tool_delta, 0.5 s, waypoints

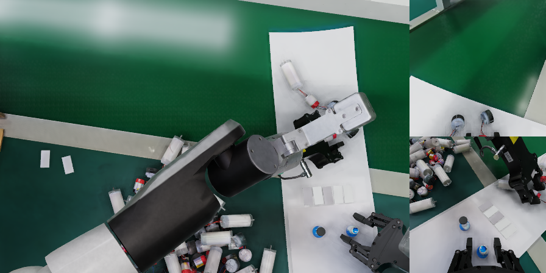R 246 920 25, -69 57 46, 55 0 83, 34. L 211 930 185, 64 70 31, 44 0 -90, 35. Camera 955, 0 98 19, 100 0 0

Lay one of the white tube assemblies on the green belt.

R540489485511497493501 L486484415515502486501
